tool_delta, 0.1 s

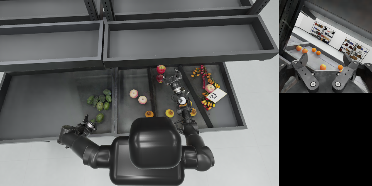R 217 967 591, -35 -12 93, 84 -47 26, 87. L -467 1295 230, -28 92 28, -72 -39 57, 68. Camera 1333, -1 92 38, 100 1 0

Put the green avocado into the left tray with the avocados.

L500500500500500500501
